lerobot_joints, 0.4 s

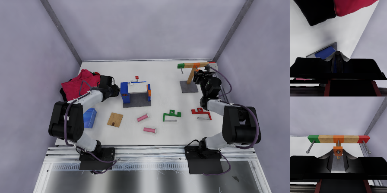R joints -4 87 35 52 -5 0, 446 -315 204, 100 4 1, 4 -100 0, 30. L joints -11 93 52 -13 -9 -101, 402 214 87, 61 3 -79, 79 4 61, 18. Camera -114 14 860, 51 1 -86, -1 -100 -2
{"right_j1.pos": -3.6, "right_j2.pos": 87.2, "right_j3.pos": 34.9, "right_j4.pos": 51.8, "right_j5.pos": -5.4, "right_j6.pos": -0.3, "right_grip.pos": 35, "left_j1.pos": -11.4, "left_j2.pos": 93.0, "left_j3.pos": 52.5, "left_j4.pos": -13.3, "left_j5.pos": -9.2, "left_j6.pos": -101.1, "left_grip.pos": 21}

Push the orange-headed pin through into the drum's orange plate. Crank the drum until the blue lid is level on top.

{"right_j1.pos": -3.6, "right_j2.pos": 86.5, "right_j3.pos": 34.4, "right_j4.pos": 51.9, "right_j5.pos": -5.4, "right_j6.pos": -0.5, "right_grip.pos": 0, "left_j1.pos": -10.7, "left_j2.pos": 93.3, "left_j3.pos": 56.1, "left_j4.pos": -12.8, "left_j5.pos": -9.4, "left_j6.pos": -100.1, "left_grip.pos": 0}
